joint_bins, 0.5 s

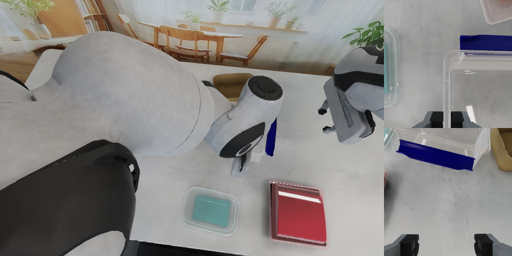R joints -32 24 18 -114 13 129 -75, 574 -332 154, -5 31 -95, 99 11 -1, 52. L joints -15 22 -20 -126 11 146 -82, 454 -97 115, -2 -1 -100, 100 -10 -1, 7. Camera 137 2 768, 49 7 -87, 16 -99 1

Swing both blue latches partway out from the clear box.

129 128 127 129 126 128 128 178 124 136 133 129 132 136 123 0
